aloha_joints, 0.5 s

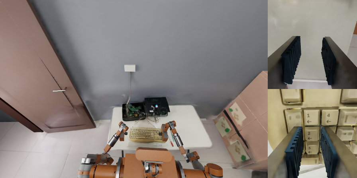R joints 129 -83 -114 -77 20 109 -67, 440 -226 42, 2 -2 -100, 100 -1 2, 19. L joints -105 -94 127 -108 -6 123 44, 401 229 101, 0 1 -100, -100 -8 0, 25. Camera -105 76 1374, 70 3 -71, 5 -100 0
[-1.828, -1.645, 2.222, -1.891, -0.108, 2.147, 0.775, 0.28, 2.249, -1.451, -1.991, -1.342, 0.345, 1.909, -1.172, 0.21]

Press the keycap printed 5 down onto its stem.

[-1.828, -1.645, 2.222, -1.891, -0.108, 2.147, 0.775, 0.27, 2.251, -1.451, -1.991, -1.353, 0.345, 1.926, -1.172, 0.05]
